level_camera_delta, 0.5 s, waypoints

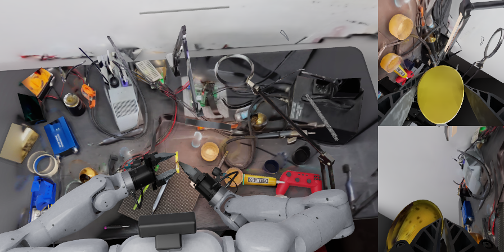R -31 1165 350, -76 -6 65, -1 100 9, 2. L -50 1132 343, 89 16 42, -10 -85 52, 63. Camera 1335, 0 92 39, 100 0 0

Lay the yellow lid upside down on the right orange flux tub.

R514496498500500500514 L500499500500500500459
